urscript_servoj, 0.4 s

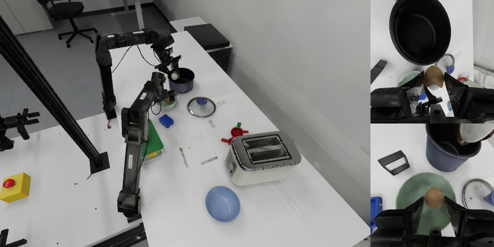R joints 60 136 124 -41 10 -10, 332 200 54, 42 42 -80, 86 -46 21, 48. L joints 5 101 97 -64 21 -54, 412 281 151, 37 -31 -87, 74 -47 49, 48. Camera 123 -568 798, 24 58 -78, 92 -39 0
servoj([1.0387, 2.3823, 2.1567, -0.7156, 0.1703, -0.1662]) # right
rq_move(117) # right
servoj([0.0957, 1.7594, 1.6956, -1.1156, 0.3630, -0.9463]) # left
rq_move(117) # left

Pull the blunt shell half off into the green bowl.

servoj([1.0376, 2.3757, 2.1021, -0.6522, 0.1713, -0.1714]) # right
rq_move(242) # right
rq_move(242) # left
